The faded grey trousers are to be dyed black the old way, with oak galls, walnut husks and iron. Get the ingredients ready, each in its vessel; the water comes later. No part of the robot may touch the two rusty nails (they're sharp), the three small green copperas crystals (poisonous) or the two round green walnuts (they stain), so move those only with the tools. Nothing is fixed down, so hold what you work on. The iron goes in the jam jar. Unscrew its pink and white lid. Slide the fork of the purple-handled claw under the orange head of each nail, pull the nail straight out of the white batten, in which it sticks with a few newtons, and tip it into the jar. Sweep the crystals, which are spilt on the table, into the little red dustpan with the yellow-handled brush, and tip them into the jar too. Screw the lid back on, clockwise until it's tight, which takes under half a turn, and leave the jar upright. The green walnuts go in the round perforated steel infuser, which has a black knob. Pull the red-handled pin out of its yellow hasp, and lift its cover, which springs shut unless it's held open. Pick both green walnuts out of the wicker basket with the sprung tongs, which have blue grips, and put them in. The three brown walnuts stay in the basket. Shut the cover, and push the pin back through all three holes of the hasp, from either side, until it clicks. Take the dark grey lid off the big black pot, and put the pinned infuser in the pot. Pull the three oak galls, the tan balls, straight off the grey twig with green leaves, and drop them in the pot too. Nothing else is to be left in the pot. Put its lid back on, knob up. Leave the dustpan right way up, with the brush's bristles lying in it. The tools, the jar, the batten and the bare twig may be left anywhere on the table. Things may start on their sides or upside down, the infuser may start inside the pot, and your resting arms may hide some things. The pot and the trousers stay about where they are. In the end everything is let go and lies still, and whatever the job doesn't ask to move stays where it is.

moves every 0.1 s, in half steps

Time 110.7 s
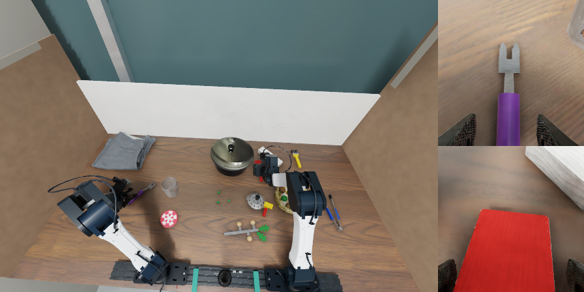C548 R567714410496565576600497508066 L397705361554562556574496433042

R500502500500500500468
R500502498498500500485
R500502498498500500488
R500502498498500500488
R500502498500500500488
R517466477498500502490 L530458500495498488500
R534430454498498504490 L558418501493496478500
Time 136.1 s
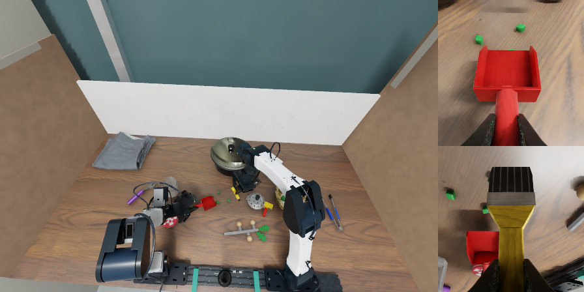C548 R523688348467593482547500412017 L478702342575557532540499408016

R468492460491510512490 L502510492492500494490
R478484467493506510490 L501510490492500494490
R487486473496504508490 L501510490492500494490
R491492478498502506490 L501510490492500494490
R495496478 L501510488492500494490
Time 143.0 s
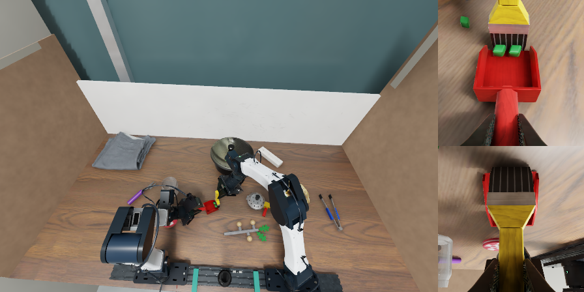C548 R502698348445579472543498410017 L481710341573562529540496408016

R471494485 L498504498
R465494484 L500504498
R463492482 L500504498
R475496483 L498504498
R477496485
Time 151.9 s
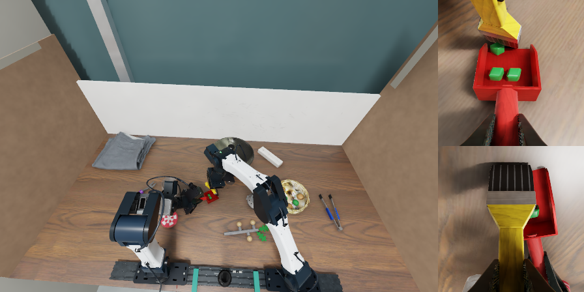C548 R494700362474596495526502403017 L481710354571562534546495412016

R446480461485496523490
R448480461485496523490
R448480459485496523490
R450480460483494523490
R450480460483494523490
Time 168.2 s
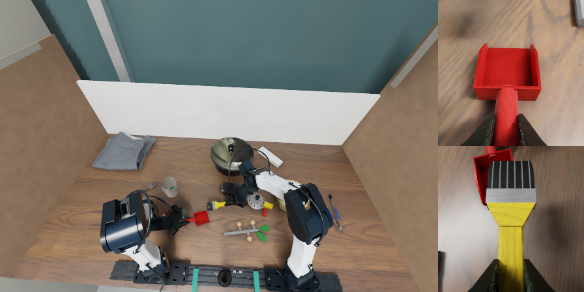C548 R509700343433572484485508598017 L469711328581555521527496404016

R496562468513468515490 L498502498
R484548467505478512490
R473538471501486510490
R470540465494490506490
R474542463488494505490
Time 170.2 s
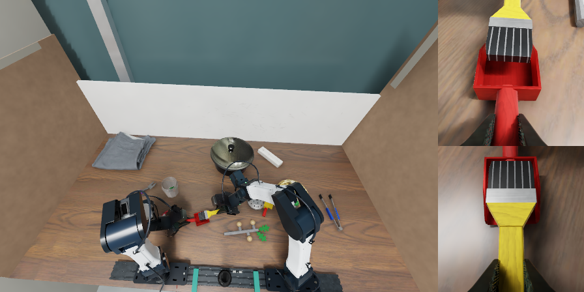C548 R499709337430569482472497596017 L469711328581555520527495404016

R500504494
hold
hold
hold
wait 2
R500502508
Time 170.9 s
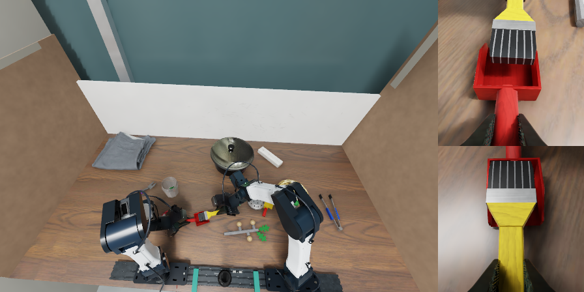C548 R499709336430569481472498596017 L469711328581555520527495404016

R501502512
R501500514
R499492514
R497490512
R497488512
R497490512
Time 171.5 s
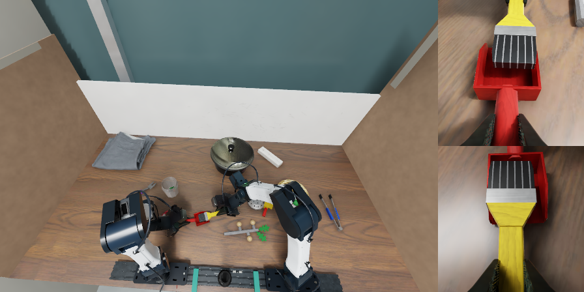C548 R499710336430569480472499596017 L469711328581555520527495404016

R497488512
R497490512
R498494508
R500496504
hold
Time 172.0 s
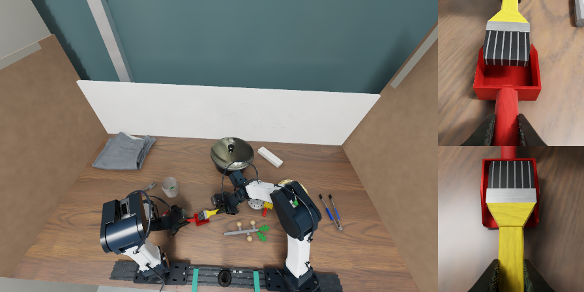C548 R498709338430568481471498596017 L469711328581555520527495404016

hold
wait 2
R506514496
R509526490498502498490
R509528486
R511536481494500496490
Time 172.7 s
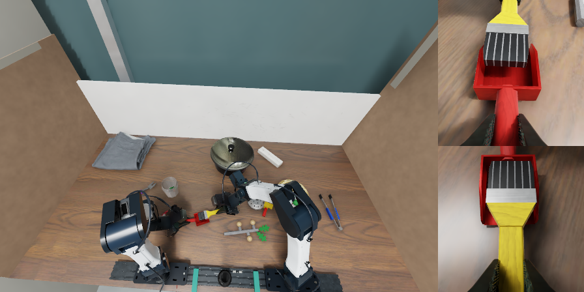C548 R499710338429568481472497596017 L469711328581555520527495404016

R509540484494500496490
R507534486
R509532486
R507530488
R507532486
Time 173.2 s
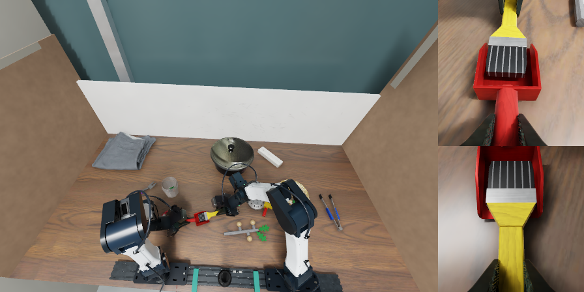C548 R499714338430569481471498596017 L469711328581555520527495404016

R505522490498500498490
R502510496500500500490
R502506498
R502506498
R502506496
R502506498
R502508496
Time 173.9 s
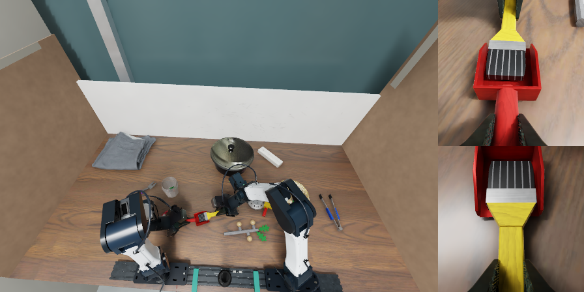C548 R499715338430568481471497596017 L469711328581555520527495404016

R502508496
R504508494
R504508492
R504506494
R504506494
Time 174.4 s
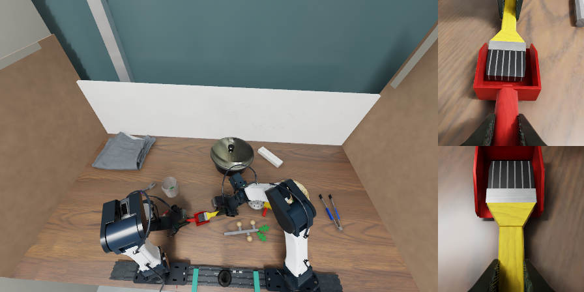C548 R498715338429568481471497596017 L469711328581555520527495404016

R504506496
R504506498
R504506500
R504504500
R504504500
R504504500
R502504500
R502504500
R502504500
R502504500
R502504500
R502504500
R502504500
R502504500
hold
R502502500498502498520 L500502500500500500523
R502502498498502498520 L500502500500500500523
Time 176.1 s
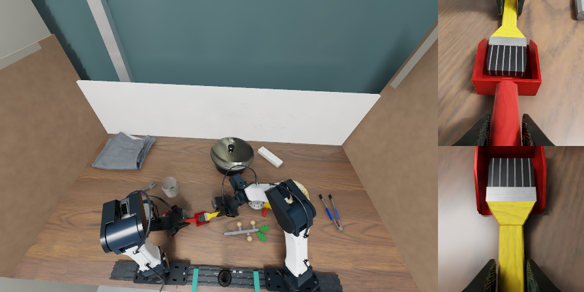C548 R499717337430569481472498596028 L468713327579558519527495404030

R498498500500500500514 L504496502502500496516
R492488502 L510484505505498488500
R492488502 L510482505505498488500
R492488502 L510482505505498488500
R499460514504498510500 L493474510508498492500
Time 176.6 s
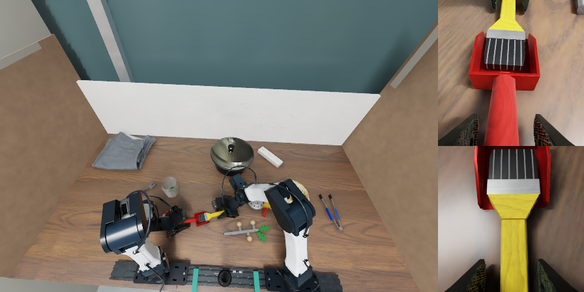C548 R500717337431570481472499596035 L469713326579558518527493404038

R503434524509498514500 L477466513510498498500
R504420534515498515500 L467466522516498505500
R506400542521496517500 L455458524522502509500
R514394537519496517500 L450452509516504509500
R496406530515498519505 L442442507513498515510
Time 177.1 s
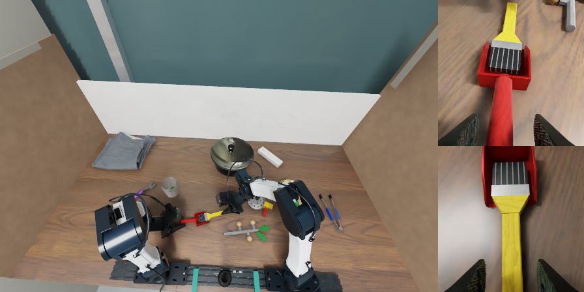C548 R504708340430569481474499596036 L463705325581556520531488406041

R473420525513500521505 L436436509511494523510
R465434516509500518500 L442446509507492526505
R443444517499510522514 L440456511499484528515
R417448522494516530514 L438462507491474526515
R428454512487514527506 L450472509491476522507
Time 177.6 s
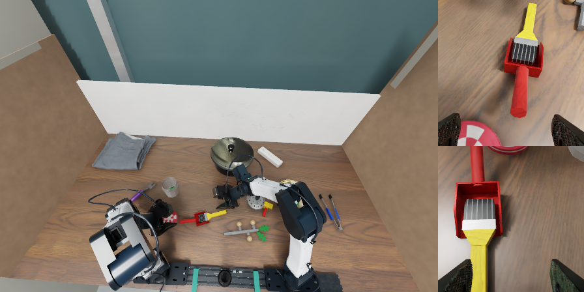C548 R496700345421561489479492597053 L454695326571565529543494410062

R436468507481516523511 L444484509489472523515
R431476519485520523511 L436490509487466525515
R446488509485516517505 L444490509489472523507
R448506507479518513511 L446506503487468523513
R443510521483524515511 L442522499483464523513
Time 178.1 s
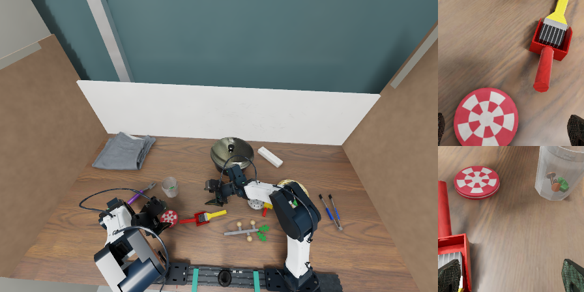C548 R484695352412547498492489599071 L445694327556574537559495420087

R455510514484518509505 L456520494485470517506
R455510516482520509510 L461534488481470513500
R444500533493520516510 L454542492483470517500
R444498533493520516505 L456542492483470515500
R440510533489522517508 L480524495490484506500
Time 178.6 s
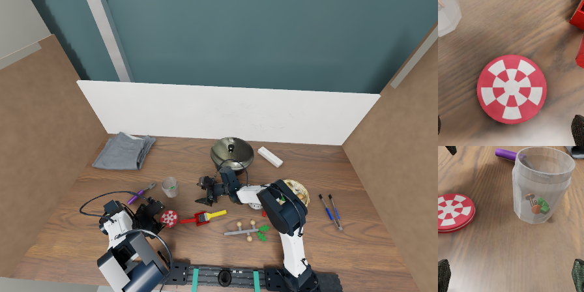C548 R474697357407537507504491600085 L437700327542582540573496432089

R434506541493524518507 L500508498498496500500
R438506539493522518500 L506500502502502498500
R447512529491518514500 L504500504
R457512522493516512500 L502498504
R461510518495512512500
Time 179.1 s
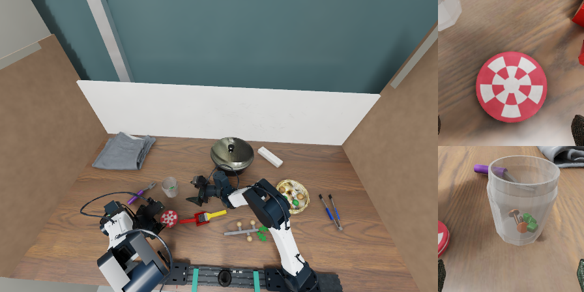C548 R464701361405528516515496599089 L437701327542582539574495433089

R465508516497510510500
R469504516499508510500
R473498513500506508500
R475496513502506508500
R475494511502506508500
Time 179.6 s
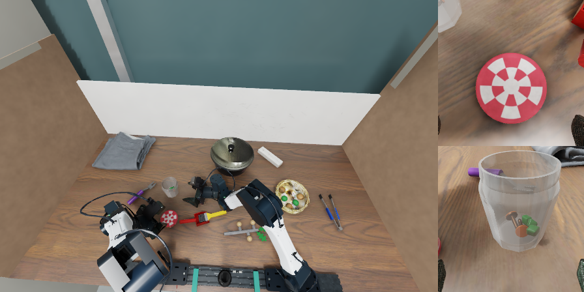C548 R460704363405524518518499598089 L437701327542581540574495433090

R475498511502506508500
R476498509502504508500
R480494509504504506500
R484488509504502506500
R486484509504502506500
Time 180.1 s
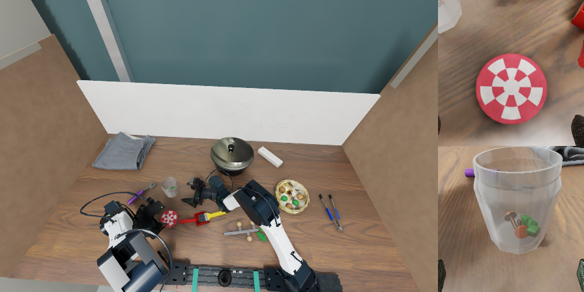C548 R459706363405523519520500598089 L437701327542581540574495433090

R486484507504502504500
R486486507504502504500
R488486507506502504500
R490490504
R494496502
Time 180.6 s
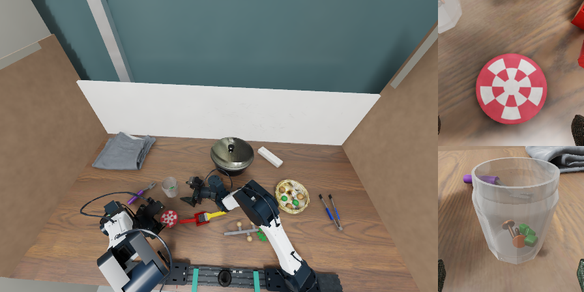C548 R457704364404521520521499598089 L437701327542581540574495433090

hold
hold
hold
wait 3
R480508507 L510530499498502498500
R461514514498502498500 L520558501498504496500
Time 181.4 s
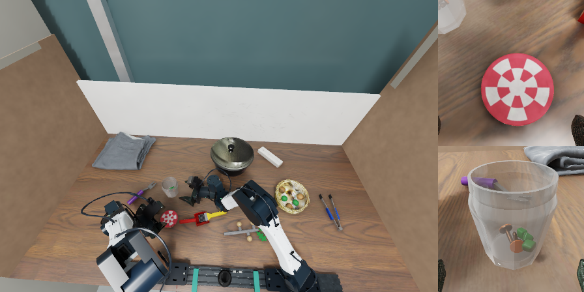C548 R455704365404520521521498598089 L437703328541581541573498432090

R465516512 L526554493494504492500
R462518510 L525550489492502492500
R459518514 L516552495
R459518514 L512552493496496494500
R462518508 L507546488494494494500
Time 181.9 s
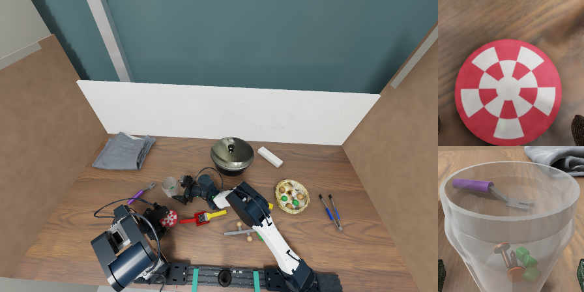C548 R445707367404520521521498598089 L439715328543581539571496430090

R468516508 L512522497496496496500
R470514507 L518506507
R482508505498500498500 L521500515
R492506502 L521500515496494498500
R498504502 L519500511496494498500
